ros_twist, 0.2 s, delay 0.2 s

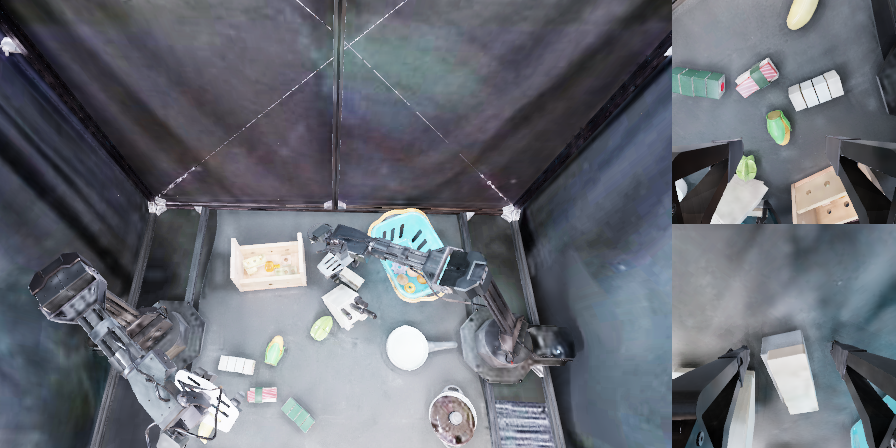R 204 -34 21, -9 -9 -99, 67 -74 1, 64. L -136 234 217, 19 -11 -98, 50 87 0, 64. Camera -172 5 1142, 43 -1 -90, 2 -100 2

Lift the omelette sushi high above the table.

right_twist: {linear: {x: 0.000, y: 0.002, z: 0.002}, angular: {x: 0.00, y: 0.00, z: 0.00}}
right_gripper: {position: 0.064}
left_twist: {linear: {x: 0.000, y: 0.000, z: 0.000}, angular: {x: 0.00, y: 0.00, z: 0.00}}
left_gripper: {position: 0.064}
